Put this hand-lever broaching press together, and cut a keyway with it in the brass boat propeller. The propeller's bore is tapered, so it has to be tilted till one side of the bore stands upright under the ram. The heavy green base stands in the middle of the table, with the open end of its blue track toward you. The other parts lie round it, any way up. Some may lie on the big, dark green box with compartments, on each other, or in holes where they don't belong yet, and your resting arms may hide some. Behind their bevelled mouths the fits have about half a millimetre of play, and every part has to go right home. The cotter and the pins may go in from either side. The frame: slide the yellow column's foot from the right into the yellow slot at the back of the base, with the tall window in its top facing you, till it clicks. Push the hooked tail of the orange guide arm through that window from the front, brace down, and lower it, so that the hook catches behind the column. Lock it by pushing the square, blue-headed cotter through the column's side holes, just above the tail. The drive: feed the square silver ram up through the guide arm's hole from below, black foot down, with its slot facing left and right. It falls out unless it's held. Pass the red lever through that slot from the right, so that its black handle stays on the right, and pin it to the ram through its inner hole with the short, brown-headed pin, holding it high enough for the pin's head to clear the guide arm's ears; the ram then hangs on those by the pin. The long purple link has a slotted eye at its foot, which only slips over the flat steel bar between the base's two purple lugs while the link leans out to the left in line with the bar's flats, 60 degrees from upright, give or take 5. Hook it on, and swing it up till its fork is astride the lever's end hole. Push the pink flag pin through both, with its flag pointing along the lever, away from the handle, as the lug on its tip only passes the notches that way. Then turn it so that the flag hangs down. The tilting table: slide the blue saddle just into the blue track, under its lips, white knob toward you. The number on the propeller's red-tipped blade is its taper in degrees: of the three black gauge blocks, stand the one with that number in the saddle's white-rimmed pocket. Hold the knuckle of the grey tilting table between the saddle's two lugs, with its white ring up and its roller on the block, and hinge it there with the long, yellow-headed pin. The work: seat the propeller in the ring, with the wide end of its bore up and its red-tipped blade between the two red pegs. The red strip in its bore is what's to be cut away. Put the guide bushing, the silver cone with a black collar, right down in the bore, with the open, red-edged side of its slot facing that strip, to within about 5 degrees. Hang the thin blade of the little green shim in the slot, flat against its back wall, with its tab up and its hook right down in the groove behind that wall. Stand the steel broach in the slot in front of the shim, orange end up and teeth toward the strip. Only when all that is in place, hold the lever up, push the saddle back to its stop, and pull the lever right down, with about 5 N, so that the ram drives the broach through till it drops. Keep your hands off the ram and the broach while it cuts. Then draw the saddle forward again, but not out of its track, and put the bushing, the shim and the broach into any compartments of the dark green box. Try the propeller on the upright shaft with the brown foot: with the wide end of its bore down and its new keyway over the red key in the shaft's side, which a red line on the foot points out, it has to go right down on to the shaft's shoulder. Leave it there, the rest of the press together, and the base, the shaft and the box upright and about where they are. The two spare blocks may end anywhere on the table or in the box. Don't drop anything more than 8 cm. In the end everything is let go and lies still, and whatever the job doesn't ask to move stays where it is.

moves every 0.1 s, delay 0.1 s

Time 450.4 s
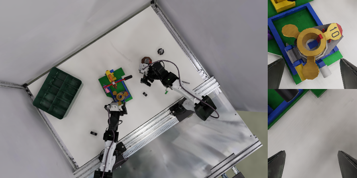C585 R511823298423562511527517595075 L476826254510539592598483496076

R512507527488526491500 L501496502
R513507526489527492500 L501496502
R514507526489527492500 L501496502
R515507526490528492500 L500496502
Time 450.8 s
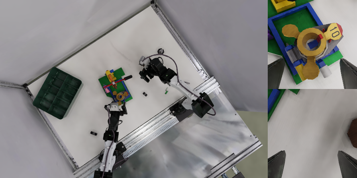C585 R513825306432570521550524583075 L476826254510539592598483496076

R515507526490528492500 L501496502
R516507526491528493500 L501496502
R517507526492528493500 L501496502
R518507526492529493500 L501496502
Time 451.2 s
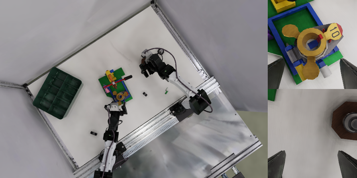C585 R517827313444577529570527566075 L476826254510538592598483496076

R518506526493529492500 L500497501
R520506526494529493500 L500498501
R521506525494529492500
R523506524495530492500
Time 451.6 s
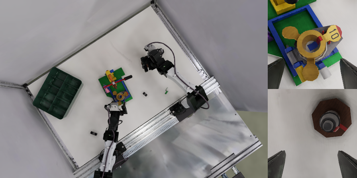C585 R521828321457583536586525544075 L476825255510538592598483496076

R523506525496530492500
R525506525497530492500
R526506524497531492500
R527505524498531492500
